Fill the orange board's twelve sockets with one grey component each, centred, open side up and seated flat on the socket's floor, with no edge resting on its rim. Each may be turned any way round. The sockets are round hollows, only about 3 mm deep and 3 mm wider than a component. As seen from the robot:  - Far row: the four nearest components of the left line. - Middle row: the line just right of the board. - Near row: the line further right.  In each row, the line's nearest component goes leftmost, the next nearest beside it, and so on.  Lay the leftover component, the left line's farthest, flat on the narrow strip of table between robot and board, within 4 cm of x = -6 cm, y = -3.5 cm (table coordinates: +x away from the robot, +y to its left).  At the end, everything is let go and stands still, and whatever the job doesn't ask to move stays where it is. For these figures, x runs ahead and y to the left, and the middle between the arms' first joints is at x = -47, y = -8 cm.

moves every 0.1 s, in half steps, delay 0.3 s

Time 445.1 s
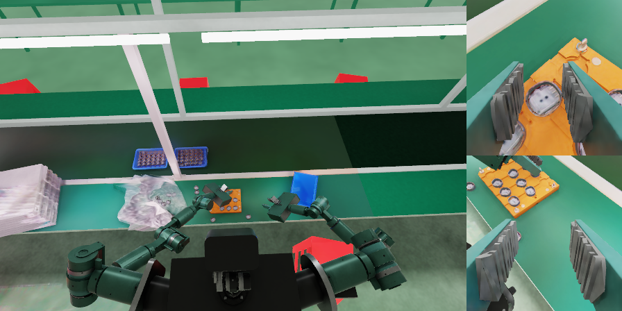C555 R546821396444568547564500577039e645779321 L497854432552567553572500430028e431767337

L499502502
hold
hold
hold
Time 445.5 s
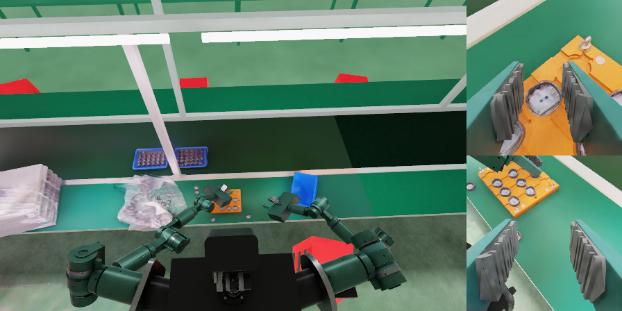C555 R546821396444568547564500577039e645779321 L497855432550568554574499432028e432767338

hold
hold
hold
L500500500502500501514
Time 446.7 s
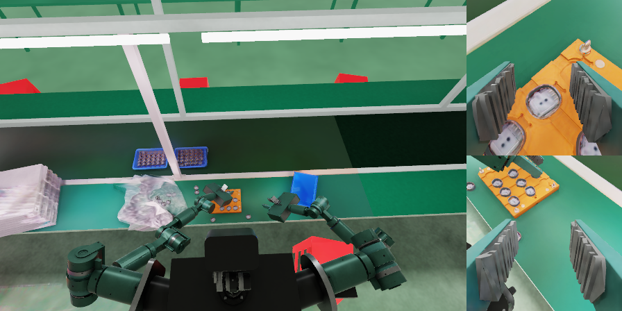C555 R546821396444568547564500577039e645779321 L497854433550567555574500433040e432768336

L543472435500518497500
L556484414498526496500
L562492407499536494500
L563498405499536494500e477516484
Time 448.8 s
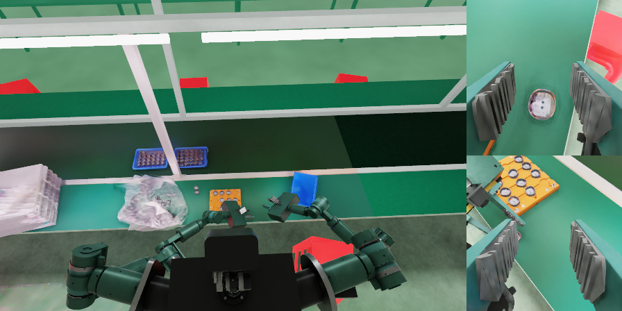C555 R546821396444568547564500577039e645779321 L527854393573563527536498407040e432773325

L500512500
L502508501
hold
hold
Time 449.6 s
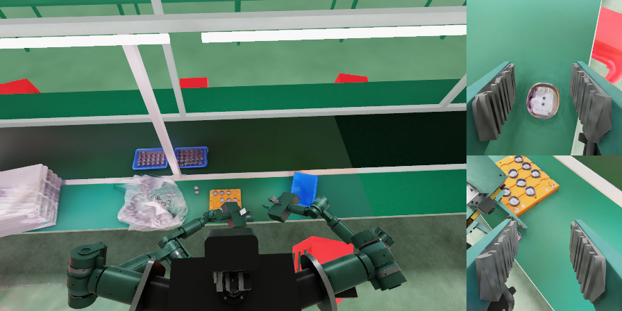C555 R546821396444568547564500577039e645779321 L527858394573563527537498407040e435770329

L500502500500500500460
L500500500500500500460
L500500500500500500470
L500500500500500500477
L500500500500500500477
L500502500500500500477
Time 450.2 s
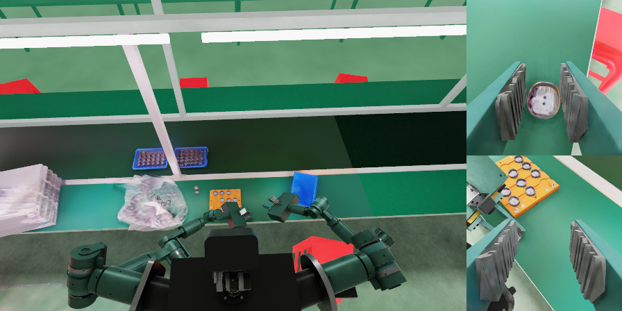C555 R546821396444568547564500577039e645779321 L527857394573563527537497407025e435770329

L497484500
L495462504
L457462513503492502490
L423458531502480501490
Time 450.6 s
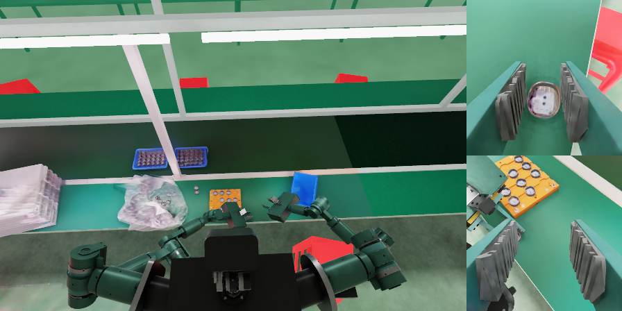C555 R546821396444568547564500577039e645779321 L528854395574562528538497407025e432772328

L398476540502472504490
L389490546503466502490
L389496548503464502490e449528458
L388502547502464501490e460520464
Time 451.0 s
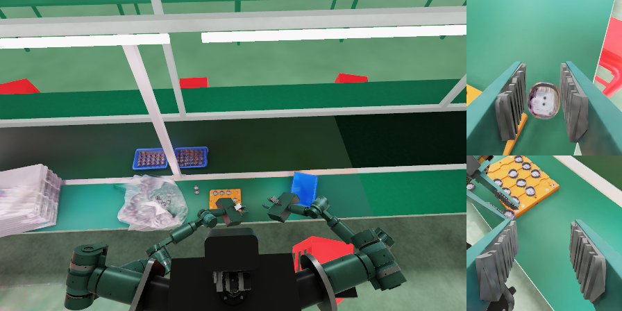C555 R546821396444568547564500577039e645779321 L515846401568562538550498414025e419780321

L392506548502470501490
L399512546500472500490
L427518535500480500490
L451522528500488500490
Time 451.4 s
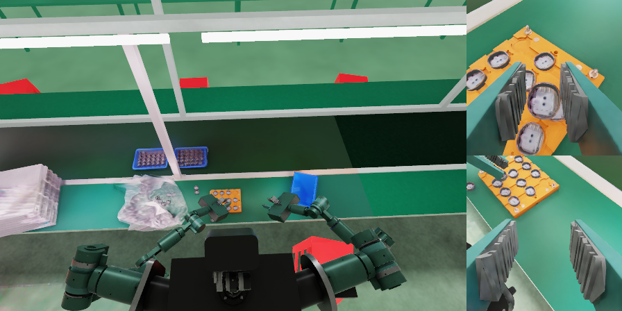C555 R546821396444568547564500577039e645779321 L490846412555562555571499430025e410786313

L475520519500494500490
L494520511503496500490
L501514506
L503510502e495498509
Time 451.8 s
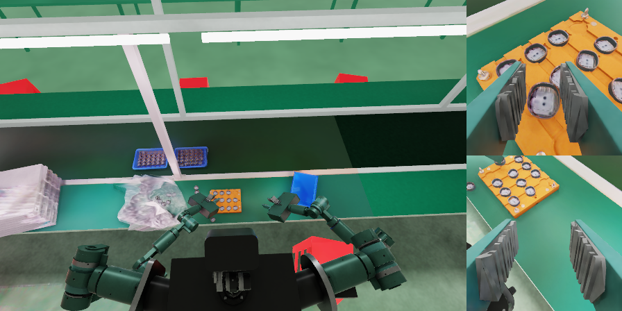C555 R546821396444568547564500577039e645779321 L477850418549562562579499439025e408787311

L504504501e493498509
hold
hold
hold
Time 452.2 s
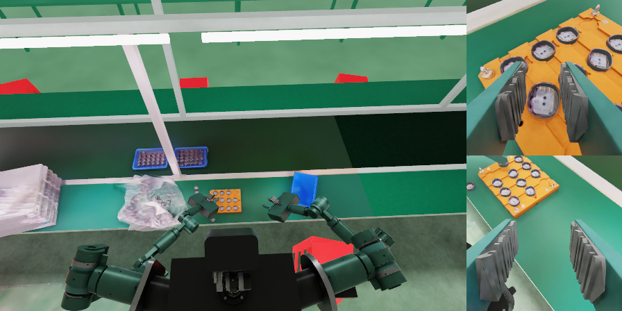C555 R546821396444568547564500577039e645779321 L477852419548561563580499440025e409786312

hold
L500506500
L499510502
L499510502499498502490
L500508500
L501506498
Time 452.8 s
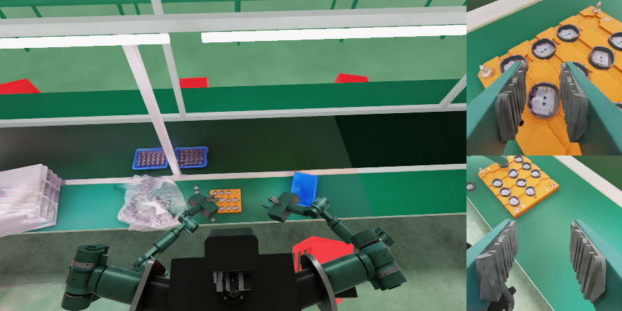C555 R546821396444568547564500577039e645779321 L477853420548561563580499440025e409786312

L500506500
hold
hold
hold
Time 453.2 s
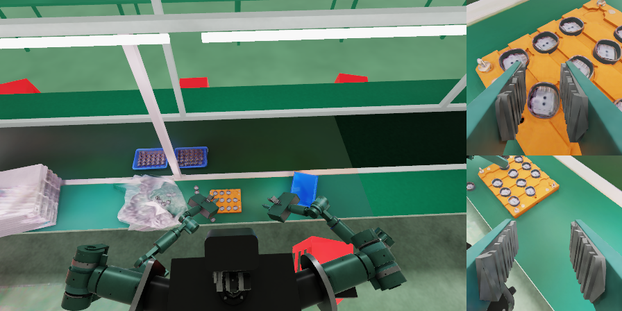C555 R546821396444568547564500577039e645779321 L477855420547562563580500440025e409786313

hold
L500500500499500502514
L501500498499500502514
L500500500500500500510
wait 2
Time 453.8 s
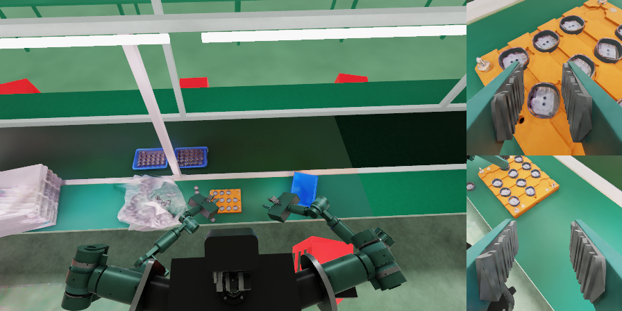C555 R546821396444568547564500577039e645779321 L477855420547562563580500440038e410786313

hold
L499484494
L500470490
L494470452499502502500
L489474413495504504500
L488492397494504505500
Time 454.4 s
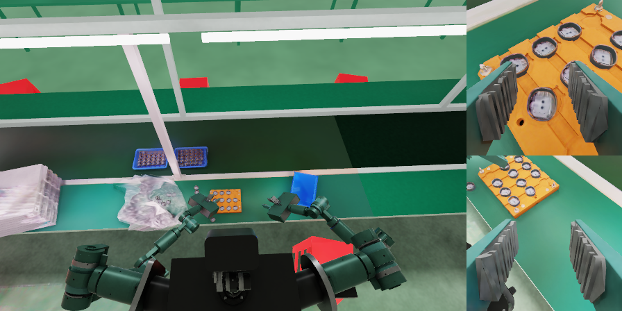C555 R546821396444568547564500577039e645779321 L478850419547562563580500441038e408787309

L486504393494506505500
L492516413495504504500e467506442
L495520438e475502460
L498522470499502502500
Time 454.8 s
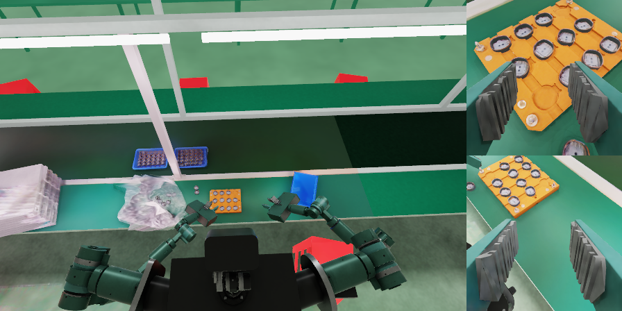C555 R546821396444568547564500577039e645779321 L475847399547566559578500438038e403789297

L502522491496502502500
L503514500
L503508502
L502504501
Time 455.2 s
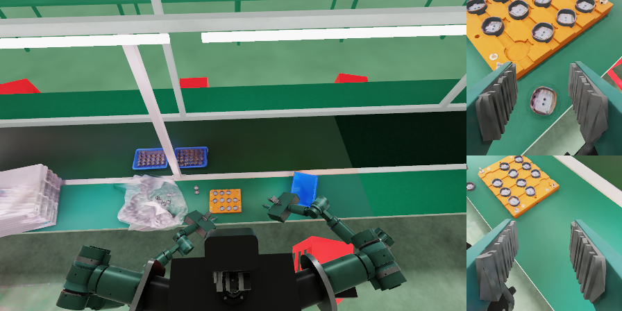C555 R546821396444568547564500577039e645779321 L474852391547568557578500437038e400790290

hold
hold
hold
L503506502
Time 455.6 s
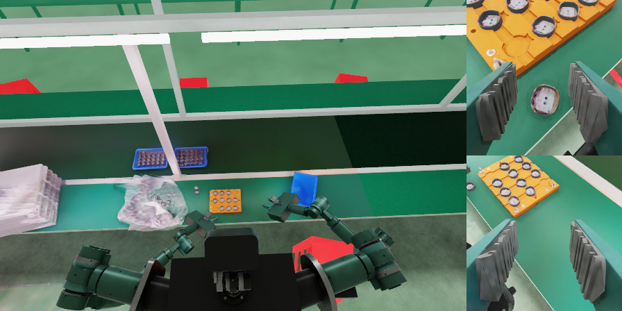C555 R546821396444568547564500577039e645779321 L474854391546568557578500437038e400790291

L505514504
L503516502
L502514501
L500510500499498502500
L500508500
L502504501e491500508
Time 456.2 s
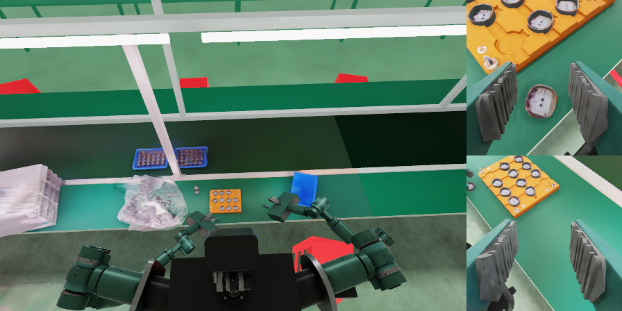C555 R546821396444568547564500577039e645779321 L476857391547568556577500436038e401790292

Le488500509
hold
hold
hold
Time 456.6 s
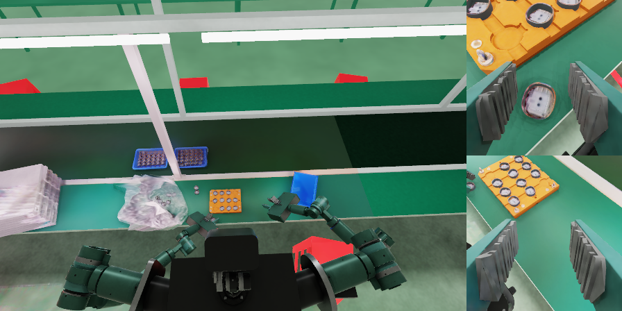C555 R546821396444568547564500577039e645779321 L476858391546569556578499438038e401790292

L500502500
hold
L500500500500500500462
L500500500500500500462
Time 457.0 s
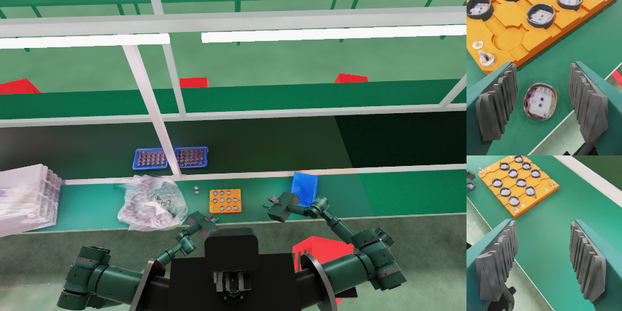C555 R546821396444568547564500577039e645779321 L476858391546569557578500437038e401790293

L500500500500500500472
L500500500500500500476
L500500500500500500476
L500500500500500500476
